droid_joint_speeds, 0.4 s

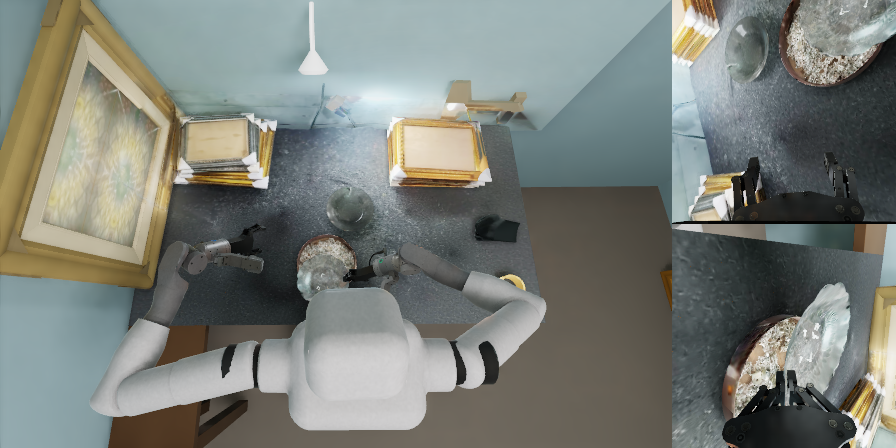R joints 33 49 -73 -107 -47 -33 27, 236 3 83, -11 73 -68, 6 68 73, 3. L joints 49 72 -33 -117 0 -17 -48, 351 278 198, 38 -55 -74, -77 25 -58, 72. Camera 58 34 1259, 31 0 -95, -2 -100 -1

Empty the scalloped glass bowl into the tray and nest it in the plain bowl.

[0.02, -0.03, 0.03, 0.01, 0.69, -0.07, 0.54, 1.00, 0.00, 0.00, 0.00, 0.00, 0.00, 0.00, 0.00, 0.00]
